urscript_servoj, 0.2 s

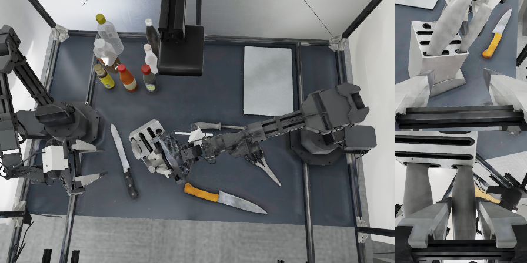R joints 15 17 -1 -16 20 162, -153 117 230, -16 80 -58, -73 -49 -48, 31. L joints -76 -26 40 62 86 -104, -162 247 277, 23 -83 -50, -97 -26 -2, 61. Camera -267 -27 1037, 26 1 -96, 5 -100 0
servoj([0.2674, 0.2959, -0.0221, -0.2784, 0.3405, 2.8332]) # right
rq_move(128) # right
servoj([-1.3338, -0.4512, 0.6898, 1.0889, 1.4973, -1.8147]) # left
rq_move(5) # left

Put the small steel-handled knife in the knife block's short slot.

servoj([0.2700, 0.3012, -0.0183, -0.2910, 0.3428, 2.8436]) # right
rq_move(67) # right
rq_move(1) # left
